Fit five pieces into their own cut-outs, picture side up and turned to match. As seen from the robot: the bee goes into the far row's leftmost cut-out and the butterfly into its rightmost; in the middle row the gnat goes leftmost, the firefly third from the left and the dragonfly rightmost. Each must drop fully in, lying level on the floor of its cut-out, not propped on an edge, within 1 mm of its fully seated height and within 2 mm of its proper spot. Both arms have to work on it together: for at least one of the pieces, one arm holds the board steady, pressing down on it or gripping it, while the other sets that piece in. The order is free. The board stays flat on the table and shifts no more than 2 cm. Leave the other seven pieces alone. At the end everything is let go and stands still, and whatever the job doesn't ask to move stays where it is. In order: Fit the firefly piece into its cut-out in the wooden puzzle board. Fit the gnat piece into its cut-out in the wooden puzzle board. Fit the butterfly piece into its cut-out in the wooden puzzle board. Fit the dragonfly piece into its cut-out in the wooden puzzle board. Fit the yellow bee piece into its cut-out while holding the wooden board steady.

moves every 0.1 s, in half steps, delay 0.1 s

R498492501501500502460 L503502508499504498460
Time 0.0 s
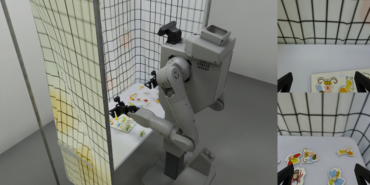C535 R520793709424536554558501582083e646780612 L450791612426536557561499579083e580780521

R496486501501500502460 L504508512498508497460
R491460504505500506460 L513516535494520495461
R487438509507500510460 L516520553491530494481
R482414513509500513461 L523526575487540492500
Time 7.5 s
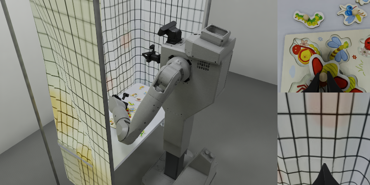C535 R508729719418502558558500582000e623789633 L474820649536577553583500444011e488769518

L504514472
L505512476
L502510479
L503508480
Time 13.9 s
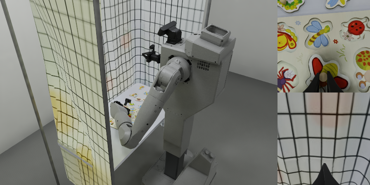C535 R508729719418502558558500582000e623789633 L479826640538576552581500442011e492768510

L498500501
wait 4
L503488500
L504476499
L504470499
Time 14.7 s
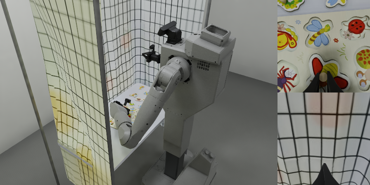C535 R508729719418502558558500582000e623789633 L478826639537578551582499442011e492768510

L508464507
L502470526506504498490
L496476542506504498490
L496480545506504498490
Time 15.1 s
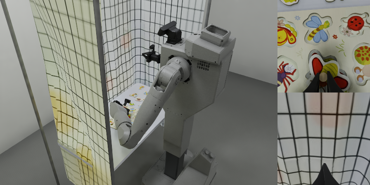C535 R508729719418502558558500582000e623789633 L477826638536579549582498442011e491767510

L499484543508502497490
L510486527508502497490
L515488514508502497490
L519492506505504496490
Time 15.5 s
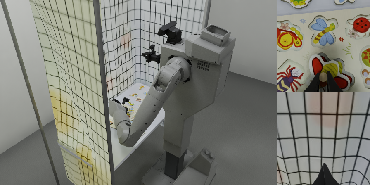C535 R508729719418502558558500582000e623789633 L475826642535579550582500442011e490768513

L523492501505504496490
L523494501504504495490
L526496498504504495490
L522494499
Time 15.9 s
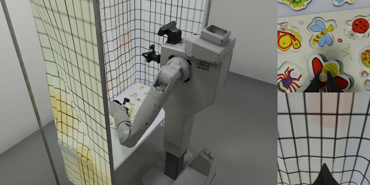C535 R508729719418502558558500582000e623789633 L476826642535578552582501442011e491768512

L520494500
L518494501
L518494504
L518492504
